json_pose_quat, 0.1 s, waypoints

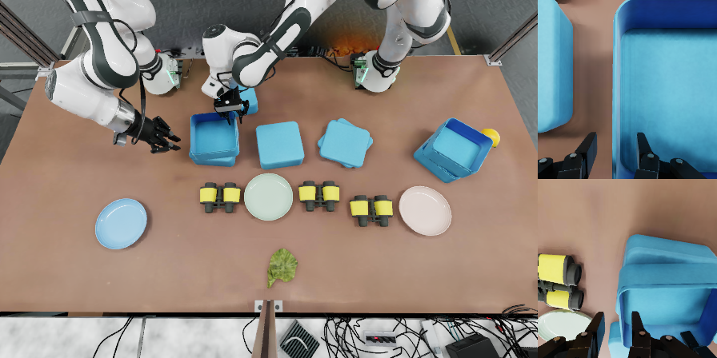R 430 -322 209, -5 46 -88, -99 -12 0, 30. L 273 -132 115, 21 2 -98, 12 -99 0, 42. Camera 823 19 936, -33 -1 -94, 0 100 -1
{"right": {"position": [0.430, -0.322, 0.209], "rotation": [0.161, -0.726, 0.644, 0.178], "gripper": 0.030}, "left": {"position": [0.273, -0.132, 0.115], "rotation": [0.005, -0.992, -0.061, -0.106], "gripper": 0.042}}

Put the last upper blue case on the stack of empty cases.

{"right": {"rotation": [0.161, -0.729, 0.640, 0.182]}, "left": {"position": [0.274, -0.132, 0.115], "rotation": [0.006, -0.993, -0.058, -0.104], "gripper": 0.002}}
